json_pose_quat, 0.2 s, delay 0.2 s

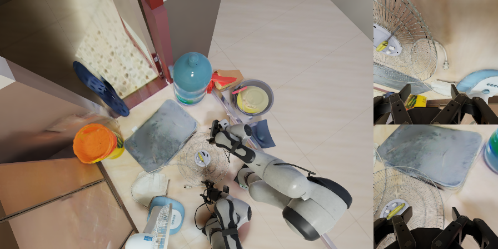R 452 -313 143, 41 26 -88, 35 -93 -11, 87. L 277 35 146, 60 26 -76, -51 85 -10, 87. Camera 528 -131 1191, 10 -14 -99, -81 -59 0
{"right": {"position": [0.452, -0.313, 0.143], "rotation": [0.096, -0.955, -0.161, -0.230], "gripper": 0.087}, "left": {"position": [0.277, 0.035, 0.146], "rotation": [0.345, -0.266, 0.899, 0.044], "gripper": 0.087}}

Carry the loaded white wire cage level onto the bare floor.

{"right": {"position": [0.456, -0.315, 0.143], "rotation": [0.097, -0.955, -0.161, -0.232], "gripper": 0.088}, "left": {"position": [0.275, 0.032, 0.147], "rotation": [0.347, -0.264, 0.899, 0.041]}}
